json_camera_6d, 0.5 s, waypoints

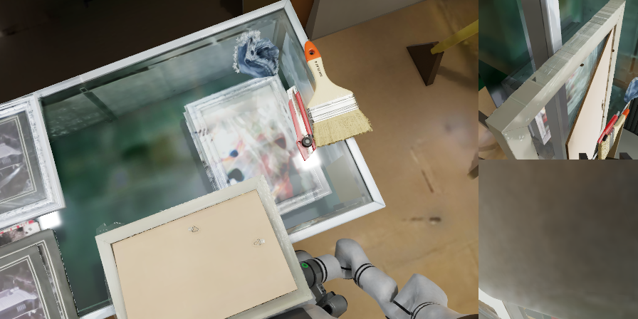R -3 260 695, -81 4 -59, 39 -70 -59, 61. L -163 313 599, 47 -64 61, -14 -74 -66, 34. Camera 755, 0 -20 -98
{"right": {"position": [-0.003, 0.260, 0.695], "rotation": [0.438, 0.710, -0.551, 0.394, -0.703, -0.593], "gripper": 0.061}, "left": {"position": [-0.163, 0.313, 0.599], "rotation": [-0.872, -0.227, 0.433, -0.137, -0.737, -0.662], "gripper": 0.034}}

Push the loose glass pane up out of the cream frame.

{"right": {"position": [-0.003, 0.260, 0.695], "rotation": [0.437, 0.711, -0.551, 0.394, -0.702, -0.593], "gripper": 0.062}, "left": {"position": [-0.153, 0.328, 0.594], "rotation": [-0.870, -0.261, 0.418, -0.134, -0.690, -0.711], "gripper": 0.033}}
